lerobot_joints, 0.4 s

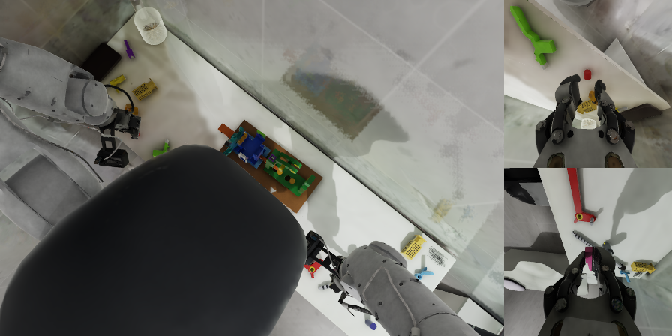R joints -113 75 93 -137 -3 -17 18, 222 -254 98, -9 -2 -100, 100 1 -9, 15. L joints 96 34 -42 -135 122 -14 2, 157 398 43, 9 -9 -99, -56 82 -12, 24. Camera 156 -38 994, 14 12 -98, 65 -76 0
{"right_j1.pos": -113.0, "right_j2.pos": 74.9, "right_j3.pos": 93.3, "right_j4.pos": -137.3, "right_j5.pos": -3.3, "right_j6.pos": -16.5, "right_j7.pos": 18.1, "right_grip.pos": 12, "left_j1.pos": 95.6, "left_j2.pos": 33.6, "left_j3.pos": -42.2, "left_j4.pos": -134.9, "left_j5.pos": 121.7, "left_j6.pos": -13.9, "left_j7.pos": 1.8, "left_grip.pos": 20}

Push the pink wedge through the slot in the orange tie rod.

{"right_j1.pos": -122.5, "right_j2.pos": 83.1, "right_j3.pos": 117.8, "right_j4.pos": -133.1, "right_j5.pos": -12.6, "right_j6.pos": -20.9, "right_j7.pos": 21.1, "right_grip.pos": 0, "left_j1.pos": 95.6, "left_j2.pos": 33.6, "left_j3.pos": -42.2, "left_j4.pos": -134.9, "left_j5.pos": 121.7, "left_j6.pos": -13.9, "left_j7.pos": 1.8, "left_grip.pos": 20}
